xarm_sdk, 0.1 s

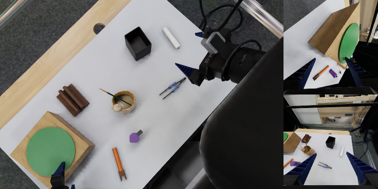R 251 -213 234, 82 14 -56, 16 -99 -1, 103. L 272 293 93, 55 -39 -74, 60 -44 68, 103. Camera 176 60 995, 11 -12 -99, -74 -68 0
right.set_servo_cartesian([251.3, -213.4, 234.4, -179.0, -55.9, 8.4])
right.set_gripper_position(850)
left.set_servo_cartesian([271.9, 292.9, 92.9, 137.5, -0.3, 54.2])
left.set_gripper_position(850)

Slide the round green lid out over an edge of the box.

left.set_servo_cartesian([249.2, 291.5, 91.0, 137.8, -0.1, 54.2])
